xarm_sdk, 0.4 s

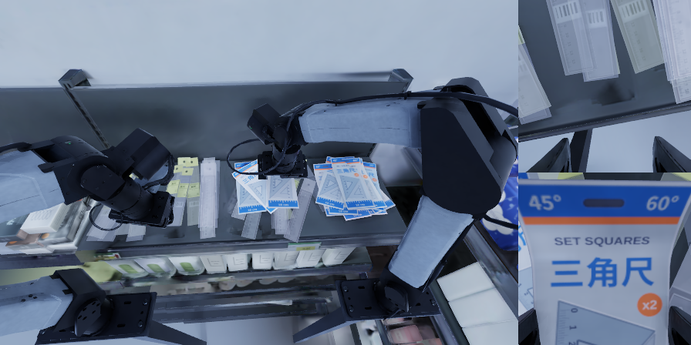R 313 -102 81, 32 -5 -95, -4 -100 4, 80. L 175 201 111, 23 -4 -97, -18 -98 0, 55. Camera -89 -1 573, 64 -6 -77, -6 -100 3
right.set_servo_cartesian([313.3, -101.8, 80.8, 177.3, -18.8, -1.5])
right.set_gripper_position(697)
left.set_servo_cartesian([174.8, 201.0, 111.3, -179.9, -13.7, -10.1])
left.set_gripper_position(473)

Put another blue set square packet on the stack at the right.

right.set_servo_cartesian([317.1, -143.0, 80.0, 177.4, -18.9, -0.7])
right.set_gripper_position(634)
left.set_servo_cartesian([174.6, 201.2, 111.1, -179.9, -13.6, -10.1])
left.set_gripper_position(474)
